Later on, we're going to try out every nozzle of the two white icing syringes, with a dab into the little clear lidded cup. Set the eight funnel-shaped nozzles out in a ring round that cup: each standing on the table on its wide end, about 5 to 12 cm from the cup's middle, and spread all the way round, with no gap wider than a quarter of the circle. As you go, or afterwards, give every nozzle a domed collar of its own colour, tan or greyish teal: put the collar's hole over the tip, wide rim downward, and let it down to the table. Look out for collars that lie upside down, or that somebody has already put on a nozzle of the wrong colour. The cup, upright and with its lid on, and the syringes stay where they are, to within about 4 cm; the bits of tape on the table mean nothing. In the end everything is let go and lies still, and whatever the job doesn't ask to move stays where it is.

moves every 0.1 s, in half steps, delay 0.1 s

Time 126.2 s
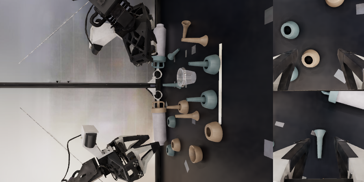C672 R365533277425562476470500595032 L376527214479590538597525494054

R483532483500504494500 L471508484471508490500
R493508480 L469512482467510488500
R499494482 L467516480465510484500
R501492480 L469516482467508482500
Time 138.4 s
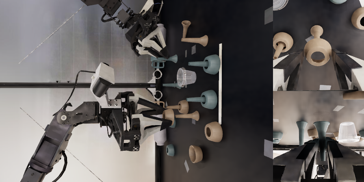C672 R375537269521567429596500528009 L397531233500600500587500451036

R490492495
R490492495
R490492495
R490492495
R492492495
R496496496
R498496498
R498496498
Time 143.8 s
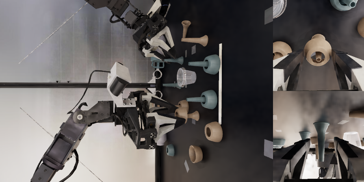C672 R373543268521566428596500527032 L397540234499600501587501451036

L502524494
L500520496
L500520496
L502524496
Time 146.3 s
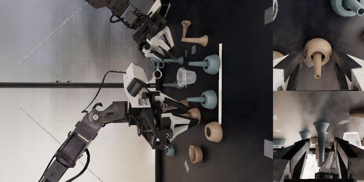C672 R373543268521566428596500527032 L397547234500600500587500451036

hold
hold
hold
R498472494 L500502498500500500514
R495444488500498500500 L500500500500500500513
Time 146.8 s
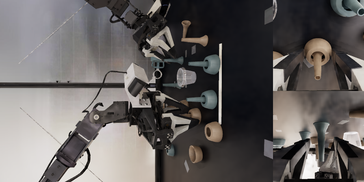C672 R373543268521566428596500527032 L397547233500600500587500451037

R495420492500484504500 L498472504500500500509
R504410500499468508500 L497442508
R505434508501464508500 L498418500
R501458512501468508500 L501404488
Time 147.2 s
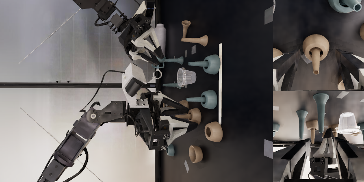C672 R374532268528567431592501538032 L398544232500600497587498451047

R501476510501470508500 L505404478506500502500
R501482510500472506500 L507428455
R503486508500472506500 L512454433
R501494510500472506500 L513468423
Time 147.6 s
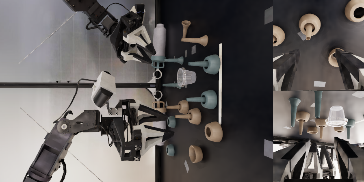C672 R375527269537568437584504554032 L399531227500600499587499452047

R500498506500480504500 L508478445
R499498508502480504500 L507512457
R501496508502474504500 L505544460
R501494508500472506500 L505556460
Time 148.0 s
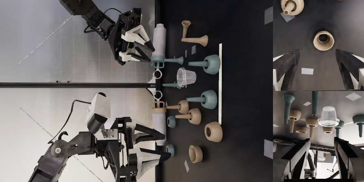C672 R376526271544570444575506566032 L401531217500600499588500452047

R503496510500466506500 L502534476
R505496514503460508500 L499512490
R505498514503456508500
R505498514503456510500 L496496500
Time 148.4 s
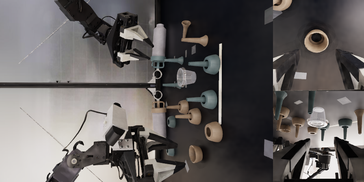C672 R376526273552572454559508580032 L402537213500600499588500452047

R511500511503454508500 L498494502
R513500511503454508500 L498494502
R513502511503454508500 L498496500
R511502513503454510500 L498496500
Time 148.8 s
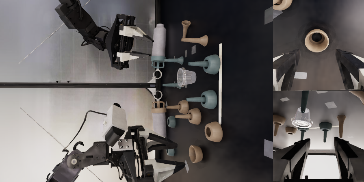C672 R377526276559576472532509594032 L401537213500600500588500452047

R511504513503454510500 L498496500
R511504513503454510500
R511508513503454508500
R509506513503454508500
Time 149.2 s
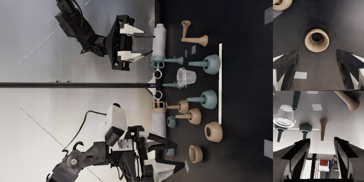C672 R379527278560579488509509599032 L401537213500600500588500452047

R509508513503454510500
R509508513503454510500
R509512513503454510500
R509512513503454508500
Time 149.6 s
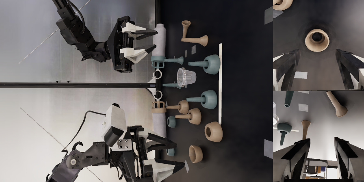C672 R380529282556582507477507597032 L401537213500600500587500452047

R507514514503456508500
R507514514503456510500
R507516514503454510500
R507516512503454510500
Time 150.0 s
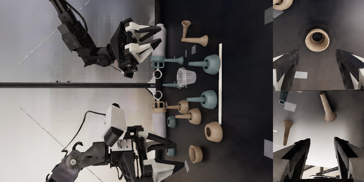C672 R381532284548585523452504588032 L401537213500600500588500452047

R505520508503466508500
R502520504500478506500
R500520504500484504500
R500520506500488504500
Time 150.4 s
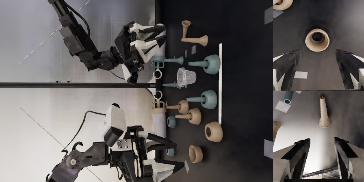C672 R382534285541586530439502579032 L401537213500600500588500452047

R506522506502488502500
R506520506502488502500
R506520506502490502500
R506514506502492502500
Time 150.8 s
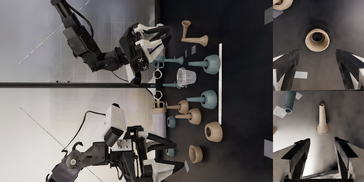C672 R382538285538587532434501575032 L401536213500600500587500452047

R504510506502496502500
R504504504
R504502504
R504502504
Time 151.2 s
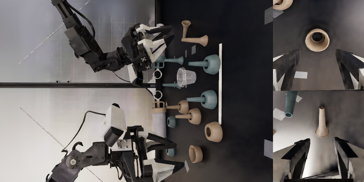C672 R382539286537587533433501574032 L401536213500600500587500452047

R504502504
R504502504
R504502504
R504502502
R504500502
R504500502
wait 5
R500512500 L500514500500500500506
R500522502 L500526500500500500506
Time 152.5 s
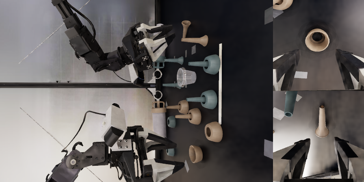C672 R382539286537587533433500574032 L401537213500600500587500452049

R500530502 L500534500
R500522502 L500528498
R500520502 L502526498
R500518502 L502526496
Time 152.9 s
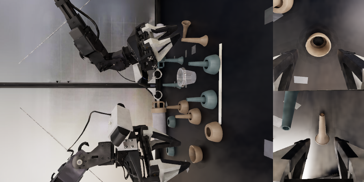C672 R382543286537587533433500574032 L401540213499600501587501452053

R500520502 L500526496
R500518502 L502526498
R500520502 L502526496
R500518500 L502526496
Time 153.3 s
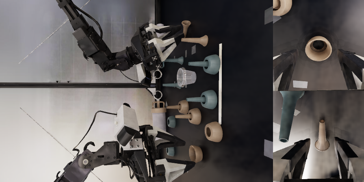C672 R382545286537587533433500574032 L401543213499600501587501452053

R500514500 L502520496
R500506500 L500514496
R500504500 L500510496
L502510496
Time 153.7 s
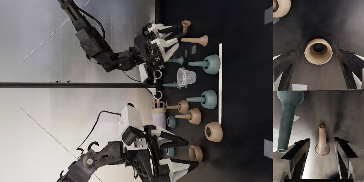C672 R382547286537587533433500574032 L401544213499600501587501452053

L500510496
L500510496
L502510496
L500508496
L500508496
L500508496
L500508496
L502508496
L502508496
L500506498
L500506498
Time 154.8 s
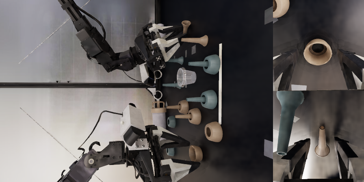C672 R382547286537587533433500574032 L401545213500600501587501452053

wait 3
R500500500500498500468 L500502498500500500474
R500500502502498500468 L500502498500500500474
R500500500502500500481 L500502498500500500485
R500500500500500500492 L500500500500500500491
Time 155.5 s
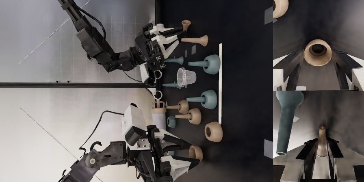C672 R383547286537586534432500573010 L401545213500600500587501452037

R498500498500500500492 L500500498498500500491
R498500498500500500492 L500500500500500500491
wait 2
R495474492498500502492 L500474506
R493448486496500502492 L499446512502502500490
R495444482481502509492 L500436524518508505490
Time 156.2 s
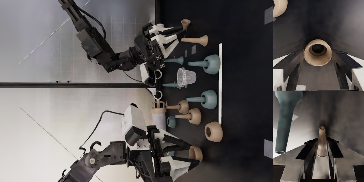C672 R383546287537586535432500573010 L401544213500600499587500451037

R497450480465504516492 L500438534535516510490
R499466484457506523492 L504452536541520513490
R501478490455504523492 L512464531541520515490
R501486490455504523492 L514472531541522515490
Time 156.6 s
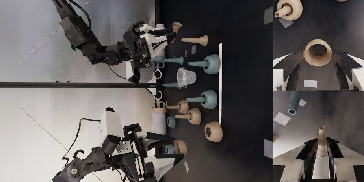C672 R382540285530594519433506574010 L401536217495599516583513446037

R503488490455504523492 L514472533541522515490
R503488490458504525492 L514470533541522515490
R501488490458502525492 L514470531541522515490
R503488488458502525492 L516468531541524517490
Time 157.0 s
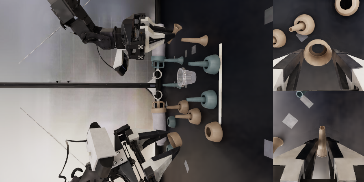C672 R383539283517598495433515572010 L402532222490591539574534441037

R503488488458502525492 L518468531539524517490
R503488490460502527492 L520466533539524517490
R503488490460502527492 L520464533539524517490
R503490490462502529492 L518464537539522519490
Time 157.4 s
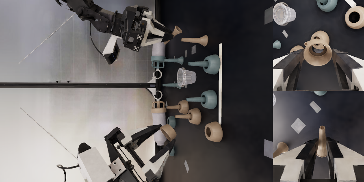C672 R383538282500595469430522568010 L404527227488577563558557442037

R501490488462500529492 L519464539539520519490
R501490488462500531492 L519464541537520520490
R501490490462500531492 L521466541537522520490
R503488490462500531492 L521468541535522522490
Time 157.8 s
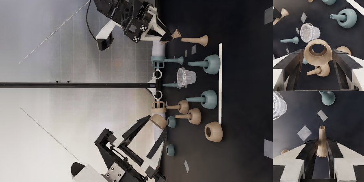C672 R384537280486586451426524563010 L406522233487561578545574449037

R503488490464498530492 L523470541535520522490
R503490492466498532492 L521468541535518522490
R501488492466500534492 L521468541537516522490
R502490494470500536492 L521466541537516522490
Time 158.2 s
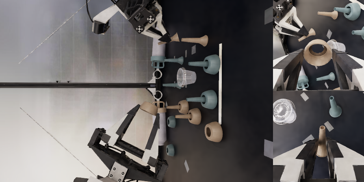C672 R385535278473570434420522556010 L408517240490542590528588462037

R502494496474498536492 L521466543535516522490
R502498498484498525492 L518476529525512512490
R502500502487498523492 L516474529523510511490
R502500504489498523492 L516474531523508513490
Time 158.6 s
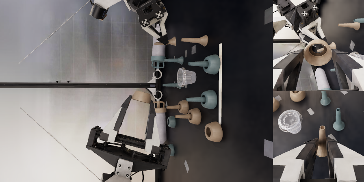C672 R386533277462552424416514552010 L411513246494524597513597478037

R504502504489498523492 L514470531525508512490
R502500504493498518492 L514474525521506509490
R502510506495498514492 L511484521516506507490
R502516506495500512492 L511492519514504505490
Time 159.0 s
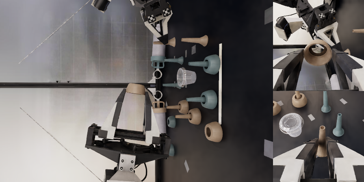C672 R386532277458543420414507550010 L412510249495513599506599487037

R502520506497500512492 L513498521514504505490
R504522506497498512492 L511498519516504507490
R502522506497498512492 L511498519516504507490
R501518508497500510492 L509496515512504503490
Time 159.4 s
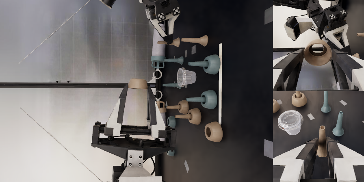C672 R387535277455538419413502549010 L412512251497506600501600494037

R502510506 L509494511508504501490
R502506506 L507492510506502500490
R501506508 L507490508
R499506508 L504490506
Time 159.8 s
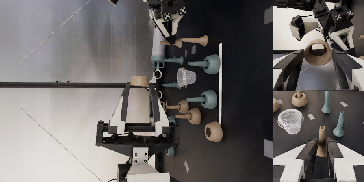C672 R387536276455536418413500549010 L413512252498504600500600496037

R499506508 L506490506
R499506508 L506490506
R499506508 L506490506
R499506508 L506490506
R499506508 L506490506
R499506508 L506490506
R499506508 L506490506
R499506508 L506490506
R499506508 L506492504
R499506508 L504496502
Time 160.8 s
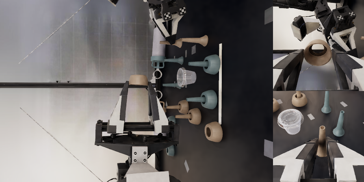C672 R387536276455536418413500549010 L413511253498502600500600498037

R499506508 L502496502
R499506508
R498504506
R498504504
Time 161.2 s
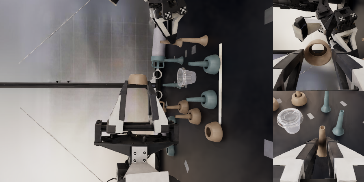C672 R387536277454536418413500549010 L413511253498502600500600498037

R498504504
R498504504
R498504506
R498504506
R498502504
R498504504
R498502504
R498514506
R498520506
R498524504
R500516504
R498514502
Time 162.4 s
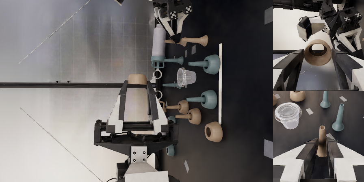C672 R387539277454536419413499549010 L414511253498502600500600498037

R500514502
R498516500
R498516498
R498510498
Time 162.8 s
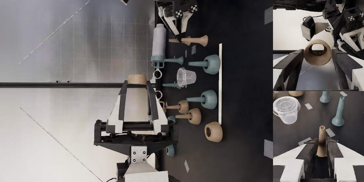C672 R387542278454537419413499549010 L414511253498502600500600498037

R498504498
hold
hold
hold
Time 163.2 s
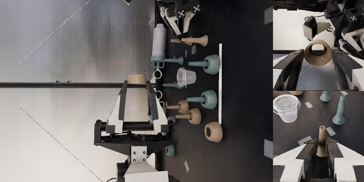C672 R387542278454536419413499549010 L414511253498502600500600498037

hold
hold
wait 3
R498500500500500500540 L500490500502500500490
R498500500502500500540 L498480500504500502490
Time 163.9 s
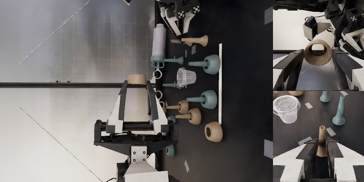C672 R387543277454536419413500549018 L414511253498502600500600498037

R499472492500498500539 L500480500
R497442486498498500519 L500486500
R507418480492492503506 L500494498
R519412479488488503500 L500494500
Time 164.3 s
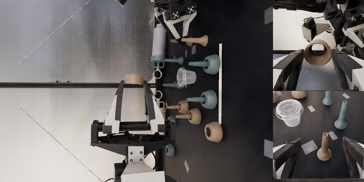C672 R388536276457537418412501547056 L414509253498501600500600499037

R525414480486484505500 L500494500
R533418482484480505500 L500496498
R541422481482476507500 L500494500
R545426483482476507500 L500494500
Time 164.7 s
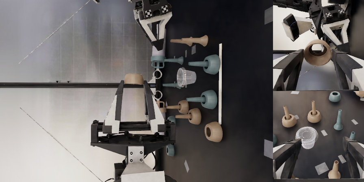C672 R392524272463529412408503539056 L414509253498501600500600499037

R551432483482472505500 L500496498
R559432480480470505500 L498496498
R549446485482474505500 L500496498
R545454483482476505500 L500496498
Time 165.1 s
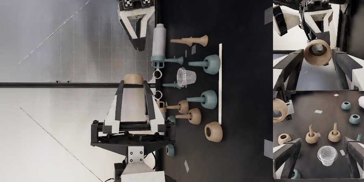C672 R400513269477519405403503524056 L414509253498501600500600499037

R543460481482476505500 L500496498
R539462479482478505500 L500496498
R531466480486484505500 L500496500
R523482482488486503500
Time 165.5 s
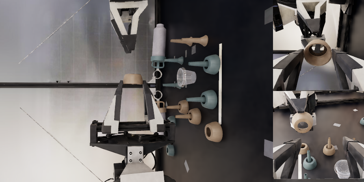C672 R407507267489510401401502511056 L414509253498500600500600500037

R519494485490488503500
R517500485490490503500
R513500487490492503500
R511498487490492501500
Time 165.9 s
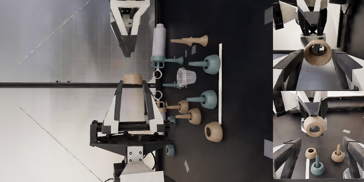C672 R411507265497505400400501503056 L414509253498500600500600500037

R511498487492492501500
R511500489492494501500
R505496492494496502500
R502494494
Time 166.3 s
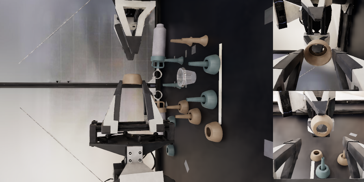C672 R413508263501502400400501499056 L414508253498500600500600500037

R498492496
R498494496
R496492496
R496492496
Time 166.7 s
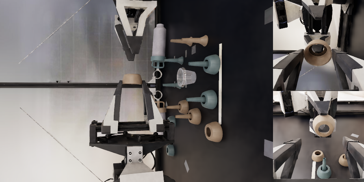C672 R414508263502502400400500498056 L414508253498500600500600500037

R496492496
R496492496
R496492496
R496492496
R496492496
R496494498
R498496498
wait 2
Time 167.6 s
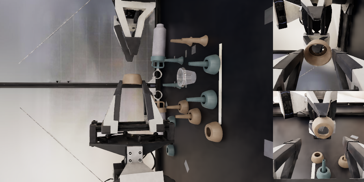C672 R413508263502501400400500498056 L414508253498500600500600500037

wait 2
R499502484
R498502470
R500504466
R503504478
R505502482
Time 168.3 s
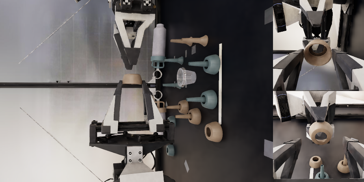C672 R412508258501500400400500499056 L414508253498500600500600500037

R507502482
R507504480
R509502481
R509502483
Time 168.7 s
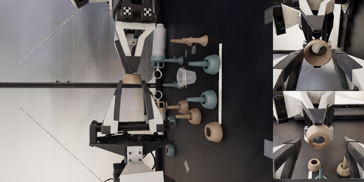C672 R412508255501500400400500499056 L414508253498500600500600500037

R509500483
R509502485
R509500489
R510500495
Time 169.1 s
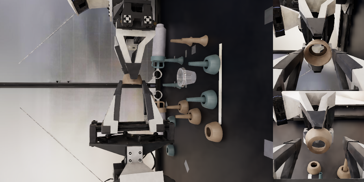C672 R412508253501500400400500499056 L414508253498500600500600500037

R508498497
R508500499
R508500499
R508500499
R508500499
R508498499
R510498499
R508498499
R508500499
R506500500
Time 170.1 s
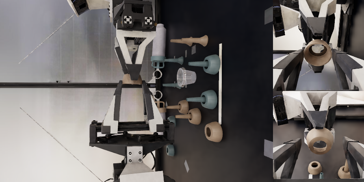C672 R412508252501501400400500499056 L414508253498500600500600500037

R506500500
R506498500
R506500500
R506500500
R506498500
R506498500
R506500500
R506498500
R506500500
R506500500
R506498500
R506498500
R506500500
R506498500498498500471
R506498498498498500471
R504498498498500500482
R502498500500500500492
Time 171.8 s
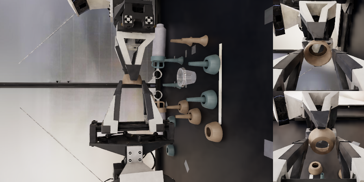C672 R413508252502500400400500498036 L413508253498500600500600500037

R504500500500500500492
R504498498500500500492
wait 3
R502500526502500502490 L502500500500500500518
R501502552506500502490 L502500500500502500518
